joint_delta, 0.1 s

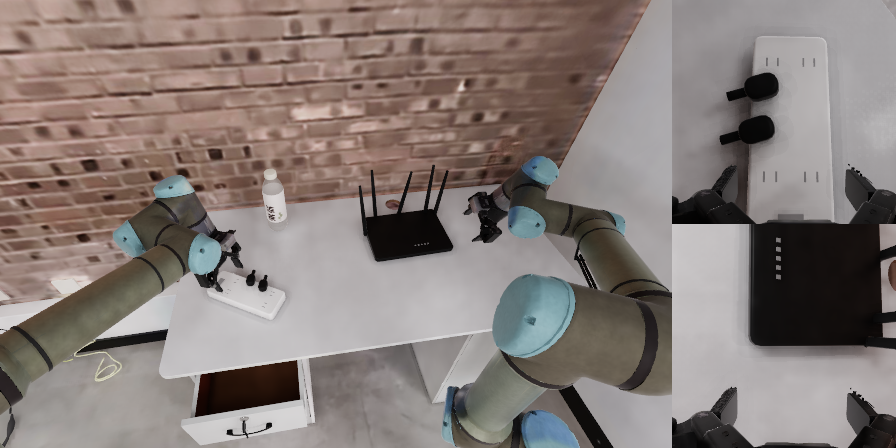R joints 59 -91 106 -120 -72 61, 571 -563 82, 37 14 -92, 93 0 37, 88. L joints 54 -78 90 -104 -105 -95, 502 185 61, -14 -23 -96, -86 52 0, 88. Camera -117 -16 817, 72 -12 -69, -16 -99 0

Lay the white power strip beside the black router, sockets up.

R500500500500500500499 L500504517479500501499
